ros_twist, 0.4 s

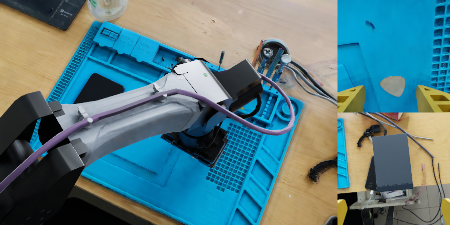R 274 -296 311, 47 1 -88, 0 -100 -1, 93. L 364 73 21, -2 -1 -100, -3 -100 1, 48. Camera 161 -13 783, 29 20 -94, 51 -86 -2

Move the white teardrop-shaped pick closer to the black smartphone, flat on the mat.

right_twist: {linear: {x: 0.000, y: 0.000, z: 0.000}, angular: {x: 0.00, y: 0.00, z: 0.00}}
right_gripper: {position: 0.093}
left_twist: {linear: {x: 0.001, y: 0.000, z: 0.002}, angular: {x: 0.00, y: 0.00, z: 0.00}}
left_gripper: {position: 0.048}
